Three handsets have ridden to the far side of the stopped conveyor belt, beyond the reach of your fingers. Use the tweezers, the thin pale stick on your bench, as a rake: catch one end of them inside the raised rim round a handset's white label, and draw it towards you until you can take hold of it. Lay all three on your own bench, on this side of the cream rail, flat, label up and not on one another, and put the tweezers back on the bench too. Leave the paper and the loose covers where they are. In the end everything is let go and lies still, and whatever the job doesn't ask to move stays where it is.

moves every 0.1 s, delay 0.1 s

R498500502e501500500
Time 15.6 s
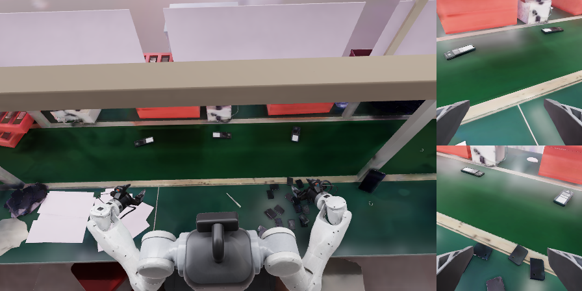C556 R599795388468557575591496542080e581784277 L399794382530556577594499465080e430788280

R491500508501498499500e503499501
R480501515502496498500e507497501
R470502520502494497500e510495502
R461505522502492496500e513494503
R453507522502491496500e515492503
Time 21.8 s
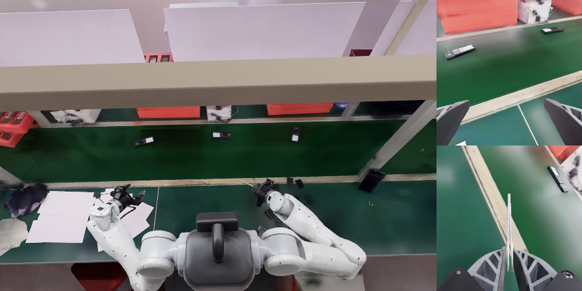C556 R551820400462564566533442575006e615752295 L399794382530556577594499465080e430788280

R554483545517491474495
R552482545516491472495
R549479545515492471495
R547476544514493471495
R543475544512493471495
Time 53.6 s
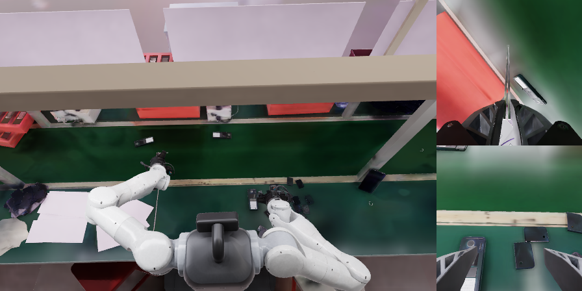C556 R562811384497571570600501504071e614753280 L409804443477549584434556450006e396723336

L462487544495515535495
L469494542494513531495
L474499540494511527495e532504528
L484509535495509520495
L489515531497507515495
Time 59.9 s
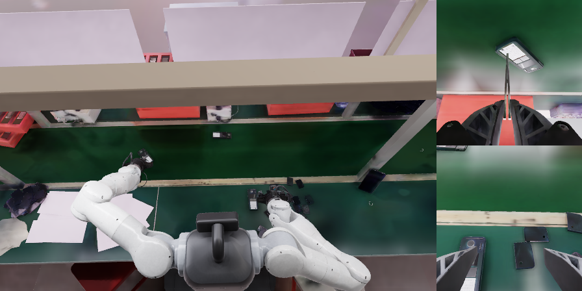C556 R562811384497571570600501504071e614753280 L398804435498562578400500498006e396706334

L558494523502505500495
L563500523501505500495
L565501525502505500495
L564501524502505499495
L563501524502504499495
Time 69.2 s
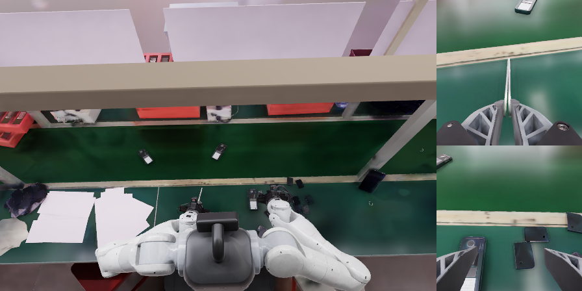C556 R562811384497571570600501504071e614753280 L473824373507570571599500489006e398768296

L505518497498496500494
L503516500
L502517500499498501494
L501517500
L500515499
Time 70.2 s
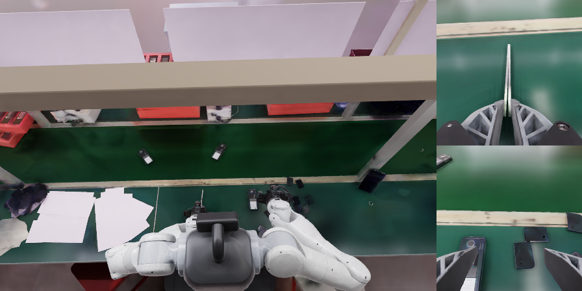C556 R562811384497571570600501504071e614753280 L474835373504572569600500494007e403774296

hold
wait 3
L500500499499500500540
L500499500500500500540
L500493501500500500540
L500488501500500499536
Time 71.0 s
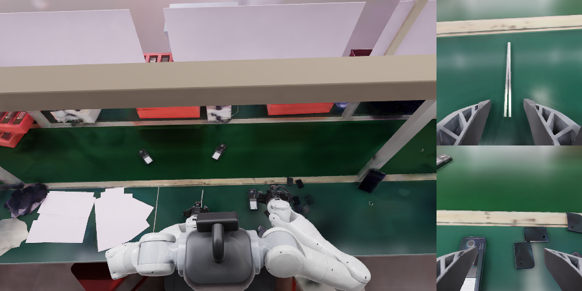C556 R562811384497571570600501504071e614753280 L475835372504573568600501494049e403774296

L501479509501501499522
L503472517501502500509
L508475537503505500500
L513481553504507499500
L513487566503507499500
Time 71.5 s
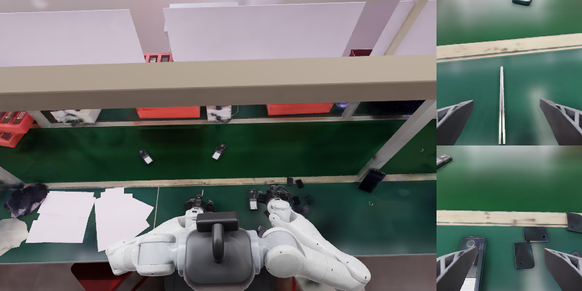C556 R562811384497571570600501504071e614753280 L478826384510572569599500486071e405774303

L514491572503508499500
L514492575504508500500
L514493575504509500500
L515492575504509500500
L513493573503508500500
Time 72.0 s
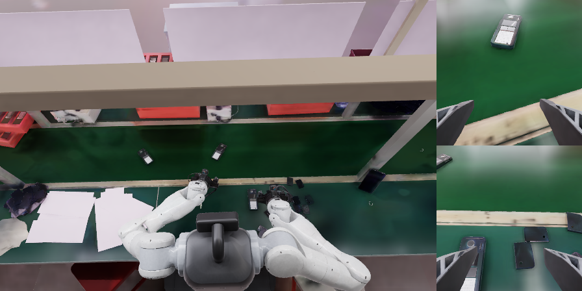C556 R562811384497571570600501504071e614753280 L487825420523569569595499469071e415773324

L514494571503508500500
L513496570503508500500
L513499559503506500500
L510502549502503501500
L508504531
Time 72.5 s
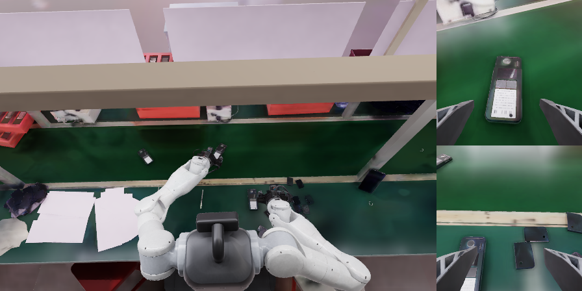C556 R562811384497571570600501504071e614753280 L495826450533566567590499456071e429766342

L504502518
L501501508
L501499503
L500497502
L501497501
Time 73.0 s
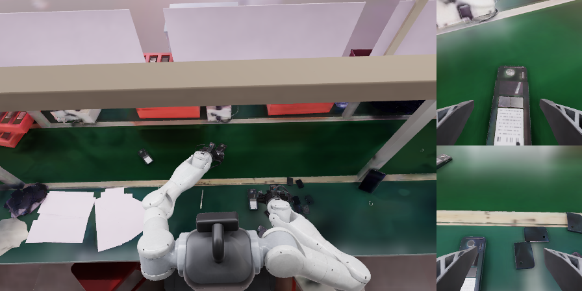C556 R562811384497571570600501504071e614753280 L496827455532567567590500457071e435763347

L501497501
L501497501
L501498501
L500498501
hold
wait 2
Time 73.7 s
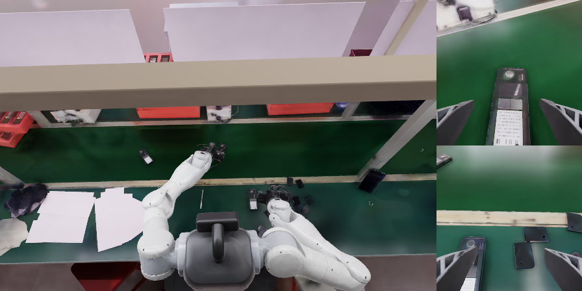C556 R562811384497571570600501504071e614753280 L496826455532566567590500456071e436763347

hold
L501503502
L503506504500501500500
L506512505500502500500
L506517507500502500500
L505518507
L504517507500501501500
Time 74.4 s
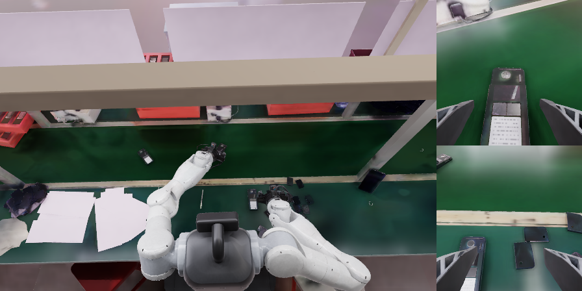C556 R562811384497571570600501504071e614753280 L498832458535566567589500454071e442763349

L503512504
L500507501
L499503500
hold
hold
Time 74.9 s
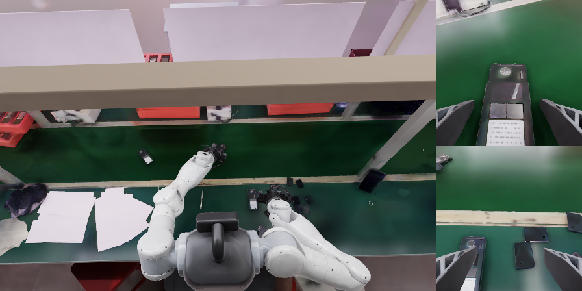C556 R562811384497571570600501504071e614753280 L499835459535566567589500454071e447762350

hold
L501501500500501500466
L501501500500500500466
L500500500500500500479
L500500500499500499489
L500500500499500500489
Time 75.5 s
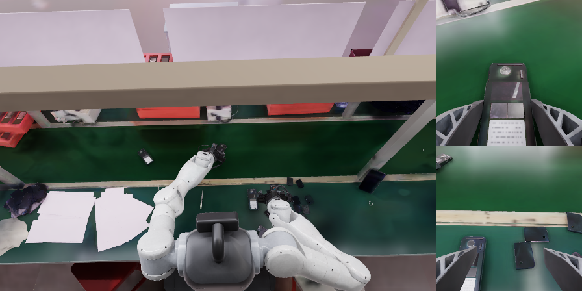C556 R562811384497571570600501504071e614753280 L500835459535566566588500453049e447762350

L499500501500500500489
hold
hold
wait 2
L500495498
L499489497
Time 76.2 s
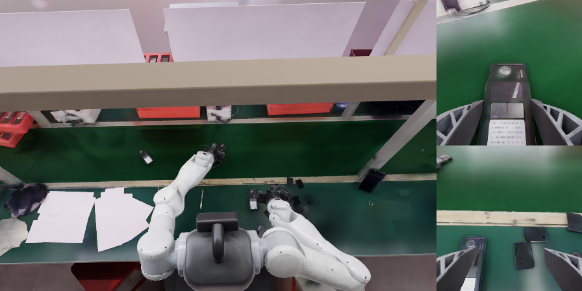C556 R562811384497571570600501504071e614753280 L499835459535566566588500453049e444762350

L495480492500499500490
L492474486500498499490
L485477472501496499490
L478483461500493499490
L472493448499492499490
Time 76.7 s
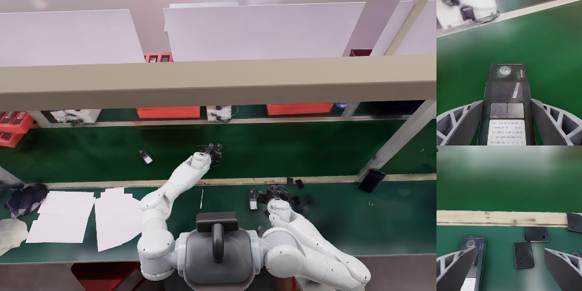C556 R562811384497571570600501504071e614753280 L491825449529567569592501460049e428766341

L468497442500490499490
L466502438500489499490
L467502438500490499490
L466502438499490499490
L466501439499489499490
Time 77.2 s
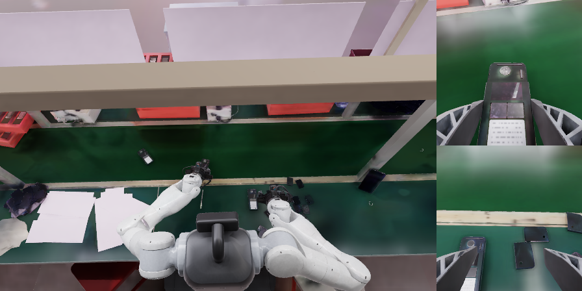C556 R562811384497571570600501504071e614753280 L473824419515566574598501479049e408770318

L465501439500489499490
L465502438499489499490
L469506443499491500490
L475510448499492500490
L483518459499495500490
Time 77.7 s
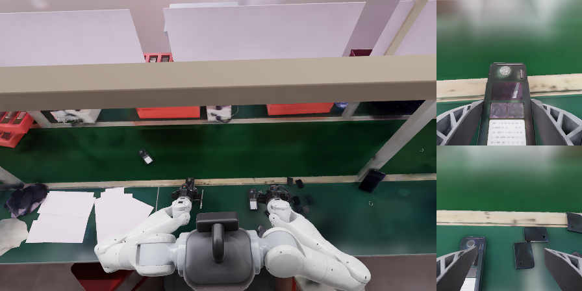C556 R562811384497571570600501504071e614753280 L456825391501565576600500499049e396765299

L492524468498498500490
L497523479
L499520488
L500513495
L500508497
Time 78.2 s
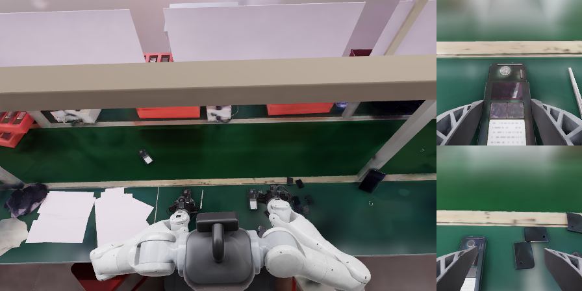C556 R562811384497571570600501504071e614753280 L454835381499566575600500501049e394763293

L500503499
hold
hold
hold
L501500499500500500524
L501499499500500500524
